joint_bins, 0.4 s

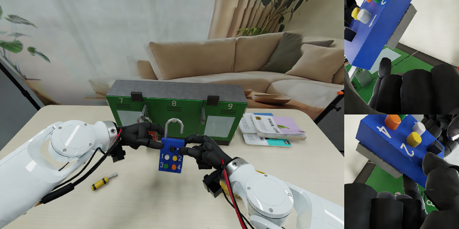R joints -74 -36 36 -117 41 9 -26, 420 -34 216, 25 95 20, -76 7 64, 21, tips -3 -137 189, -3 -165 188, -20 -127 109, -5 -129 101, 11 -124 92. L joints 65 -49 -52 -105 -5 20 -31, 428 28 217, -28 -93 -25, 77 -7 -63, 49, tips -35 104 193, -34 164 190, -34 122 110, -15 126 105, -3 128 97. Camera 161 -12 613, 71 1 -70, 0 -100 -1

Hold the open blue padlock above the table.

128 128 128 128 128 128 128 0 128 128 128 128 128 128 128 128 128 128 128 128 128 128 128 127 125 131 127 131 132 130 88 132 133 127 131 124 126 128 128 128 128 128 128 128 128 128
